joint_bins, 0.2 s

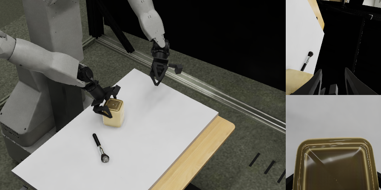R joints 3 -25 51 78 -37 -16 -21, 368 -66 74, 55 21 -81, 34 -94 -2, 79. L joints 6 29 -42 -58 105 35 36, 484 109 179, 51 -84 -15, 23 -4 97, 36. Torso joints -100. Base. Camera 1333 -1147 1581, -42 57 -70, 80 59 0

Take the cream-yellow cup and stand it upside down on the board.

128 128 128 128 128 128 127 205 128 128 128 128 128 128 128 103 128 128 128 128
